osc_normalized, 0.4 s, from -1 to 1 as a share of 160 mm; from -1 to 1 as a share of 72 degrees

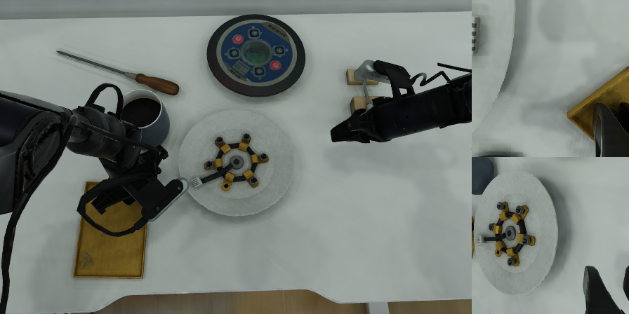R 389 -184 88, 15 64 -76, 27 -76 -59, 26. L 319 174 20, 0 0 -100, -68 73 1, 12. Camera 8 34 863, 41 -4 -91, -5 -100 2

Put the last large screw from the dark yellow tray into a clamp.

[0.000, 0.000, 0.000, 0.000, 0.000, 0.000, 0.48, -0.048, 0.087, 0.020, 0.000, 0.000, 0.000, 1.00]
